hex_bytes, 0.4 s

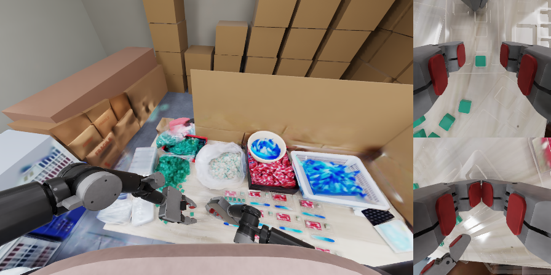R 25 925 265, -34 90 27, 70 44 -56, 11. L -72 913 239, 48 88 2, 4 1 -100, 64. Base. Camera 942, 0 73 68, 100 -1 0

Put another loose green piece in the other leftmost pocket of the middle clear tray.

800800800800800800E638737D56F48477BB60E001800800800
